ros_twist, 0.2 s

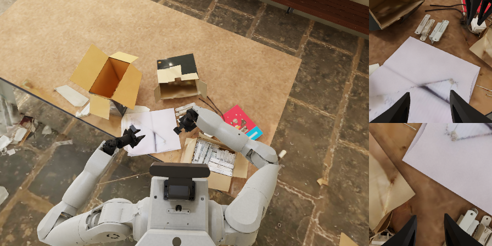R 507 -2 141, -15 24 -96, 71 71 6, 30. L 445 251 206, 56 -63 -53, -74 -67 2, 45. Camera 50 -6 1447, 36 0 -93, 5 -100 1

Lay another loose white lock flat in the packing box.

right_twist: {linear: {x: 0.140, y: 0.042, z: -0.016}, angular: {x: -0.03, y: -0.01, z: -0.28}}
right_gripper: {position: 0.032}
left_twist: {linear: {x: 0.000, y: 0.000, z: 0.000}, angular: {x: 0.00, y: 0.00, z: 0.00}}
left_gripper: {position: 0.045}
